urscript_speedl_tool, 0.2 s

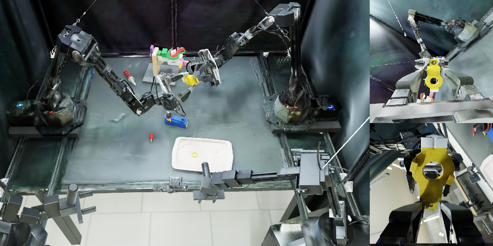R 51 818 915, -60 -5 -80, 38 86 -34, 20. L 14 825 908, 87 -20 45, 39 85 -36, 49. Camera 1017, 0 76 65, 100 0 0

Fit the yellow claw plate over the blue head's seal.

speedl(in_tool([0.001, -0.004, 0.001, 0.00, 0.00, 0.00]), a=5) # right
rq_move(255) # right
speedl(in_tool([-0.004, 0.003, 0.016, 0.00, 0.00, 0.00]), a=5) # left
rq_move(42) # left
